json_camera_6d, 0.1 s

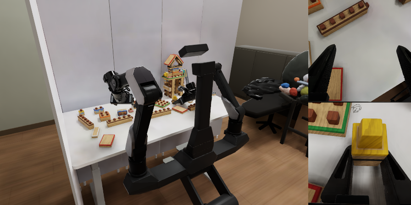R 164 -3 1462, -75 28 61, 51 -35 79, 31. L -161 8 1014, 1 35 94, 100 0 -2, 83. Camera 613, 0 -91 -41
{"right": {"position": [0.164, -0.003, 1.462], "rotation": [-0.433, -0.893, -0.124, 0.507, -0.355, 0.785], "gripper": 0.031}, "left": {"position": [-0.161, 0.008, 1.014], "rotation": [0.005, -0.936, 0.351, 1.000, 0.000, -0.015], "gripper": 0.083}}

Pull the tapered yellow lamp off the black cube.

{"right": {"position": [0.156, -0.027, 1.426], "rotation": [-0.437, -0.886, -0.157, 0.448, -0.366, 0.816], "gripper": 0.000}, "left": {"position": [-0.161, 0.008, 1.014], "rotation": [0.006, -0.936, 0.351, 1.000, 0.001, -0.015], "gripper": 0.083}}
